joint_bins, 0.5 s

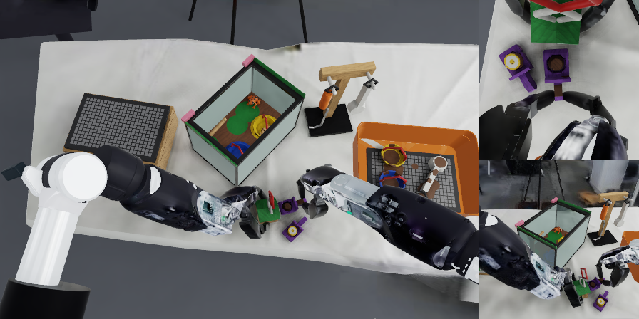R joints -64 -47 81 -88 8 25 32, 358 -127 21, -6 16 -99, 94 34 0, 6, tips 20 8 147, 12 43 143, 0 30 93, -13 21 91, -33 33 92. L joints -99 20 -125 -94 107 14 40, 328 -52 15, 14 -76 -64, 98 19 -1, 39, tips 19 4 149, 29 66 138, 28 31 78, 40 30 74, 52 31 72. Camera 143 -19 770, 37 5 -93, 12 -99 0

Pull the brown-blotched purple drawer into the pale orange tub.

124 121 125 122 126 128 133 0 128 128 128 128 128 128 128 128 128 128 128 128 128 128 128 128 128 128 128 128 128 128 59 128 128 128 128 128 128 128 128 128 128 128 128 128 128 128
